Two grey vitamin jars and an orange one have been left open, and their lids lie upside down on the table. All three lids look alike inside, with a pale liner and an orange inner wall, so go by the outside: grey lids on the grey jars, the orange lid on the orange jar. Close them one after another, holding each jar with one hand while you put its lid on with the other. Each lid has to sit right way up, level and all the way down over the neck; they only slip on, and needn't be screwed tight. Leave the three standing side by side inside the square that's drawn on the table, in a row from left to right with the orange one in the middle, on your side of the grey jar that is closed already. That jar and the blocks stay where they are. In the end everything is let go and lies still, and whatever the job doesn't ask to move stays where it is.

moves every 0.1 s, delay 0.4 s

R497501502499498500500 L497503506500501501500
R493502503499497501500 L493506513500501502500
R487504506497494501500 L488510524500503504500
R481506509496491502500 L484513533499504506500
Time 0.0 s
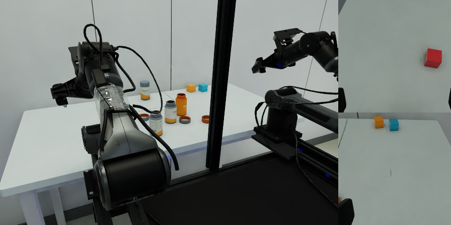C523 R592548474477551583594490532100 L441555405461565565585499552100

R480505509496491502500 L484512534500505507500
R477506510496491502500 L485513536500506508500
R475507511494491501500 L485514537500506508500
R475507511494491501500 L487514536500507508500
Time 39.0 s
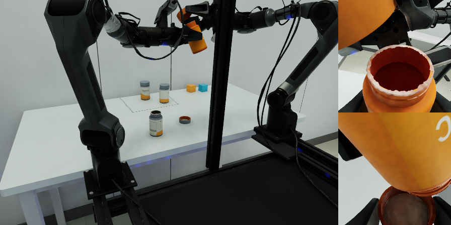C523 R513501462403488478525440424049 L524519455594508534535474410051

R502500495505501501500
R502502495504501501500
R501503497503502501500
R501504499
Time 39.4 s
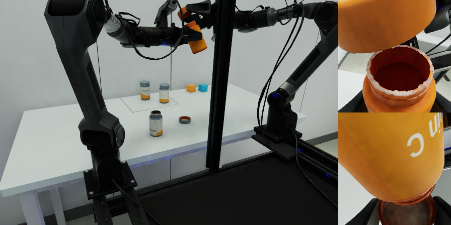C523 R513500459404487475528447420049 L524519455594508534535474410051

R500505501
R500503503
R500501504
R500499504
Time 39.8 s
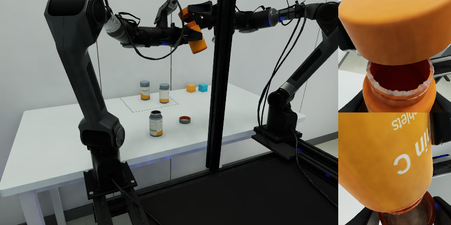C523 R514501456405487473530451418049 L524519455594508534535474410051

R500498504
R500498504
R500499504
R500500502
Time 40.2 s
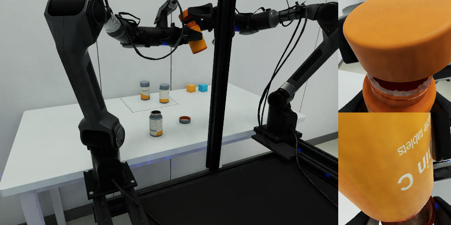C523 R514502455405488473530452417049 L524519455594508534535474410051

hold
hold
hold
hold
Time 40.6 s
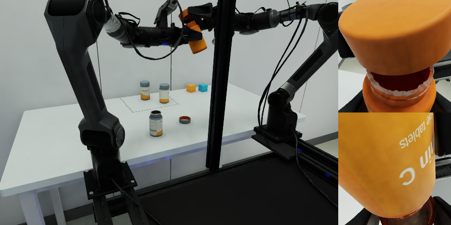C523 R514502456404487475529452417049 L524519455594508534535474410051

R500501500
R499503500 L500500499
R499506500500499499500
R499508500
R499510500
R500511499
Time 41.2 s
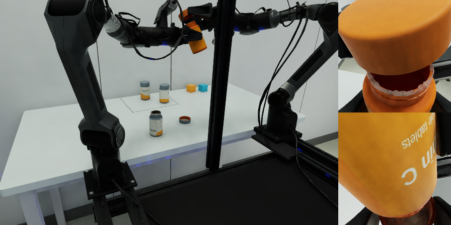C523 R514502456404487475528451417049 L524519455594508534535474410051

R501509497
R502507496
R502504496502499501500
R503502495505500502500
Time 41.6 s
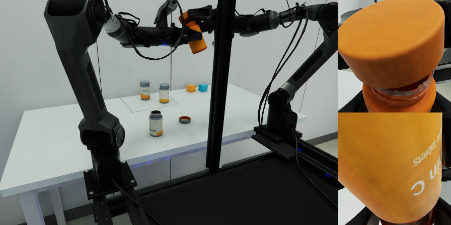C523 R514504456404488475528452417049 L524519455594508534535474410051

R503501495512501504500
R503501495517501505500
R503502497518502505500
R503504497517502505500
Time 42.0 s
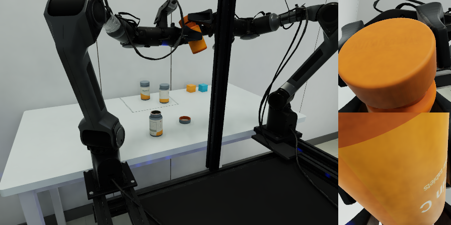C523 R514507456404488475527452417049 L524519455594508534535474410051

R504505498511501503500
R504506499506500502500
R504504499
R504504499
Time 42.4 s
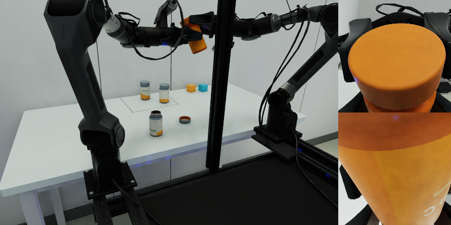C523 R515507455404488475527468409049 L524519455594508534535474410051

R504505500
R503505501 L499498501
R502504501 L499498502
R501504502 L499498502
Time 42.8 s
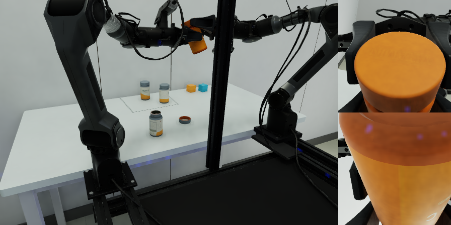C523 R516509454404488475528474408049 L524519455594509533534474410051

R501503502 L499498502
R501503502 L499498502
R501504502 L500498501
R501503501 L500498501
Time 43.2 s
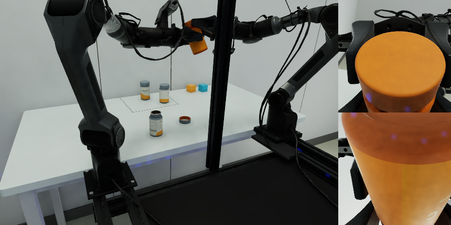C523 R517509454404487474529474408049 L525520455594509533534474410051

R500503500 L500498501
R500503500
R500502500
R500502500
R500502500
R500502500
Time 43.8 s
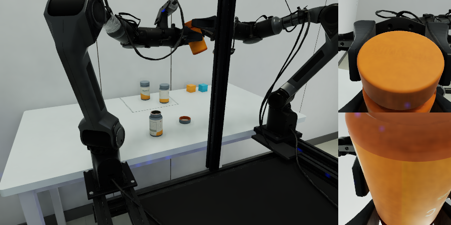C523 R517509455404487475528475407049 L524520455594509533534474410051

R499502499
R499502499
R499502500
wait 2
R500502499500500499528
R500502499500500499528
R500499500500500500517
R500494500 L500505499
R500494499 L500505499
R500494499 L500504499
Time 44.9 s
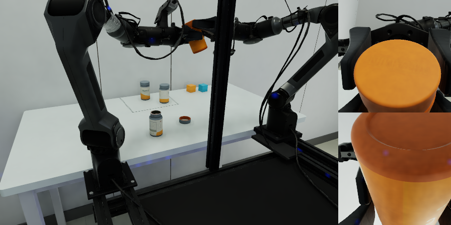C523 R517511455404489475527475407067 L524518455594508533534475410051

R500495500 L500504499
R500495500 L500504499
R500495500 L500504499
R500496500 L500503499
R500497500
hold
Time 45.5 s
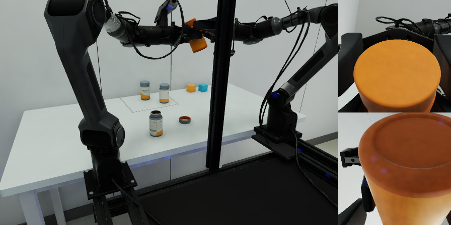C523 R517511455404489475527475407076 L524518455594508534534475410051

hold
hold
hold
hold
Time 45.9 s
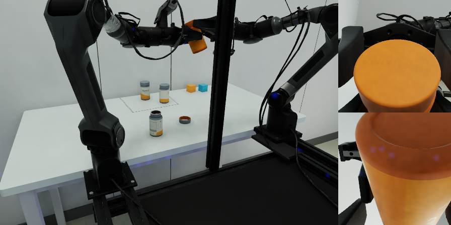C523 R517510455404489475527475407076 L524519455594508534535474410051

R502498502 L499502499
R504497505499501499500 L497504498
R508496511496503498509 L493509499
R511498517494505496509 L490513500500499501500
R512504517489506494505 L487516510499497501500
R512509516485507493500 L486517520499494501500
R510515515482506493500 L485518530499492501500
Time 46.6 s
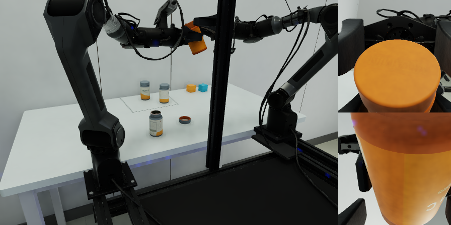C523 R518509456404487475527474407078 L524520455594509534535473410051

R509521515480506493500 L485521536498491502500
R506519511485505494500 L488517530498492502500
R506519510484504494500 L487516532499492503500
R506521511483505494500 L485515536500491503500
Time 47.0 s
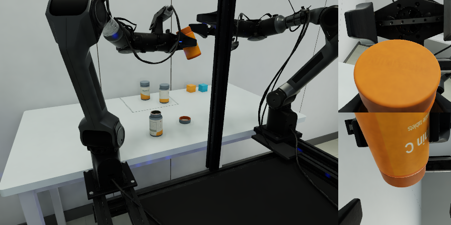C523 R521508461402489483520460410084 L519525458592511538539474412051

R505519510486504494500 L487512531501492502500
R504521510485504494500 L485514532501492503500
R504523511483505494500 L484515535501491503500
R503522509485504494500 L487512530501493503500
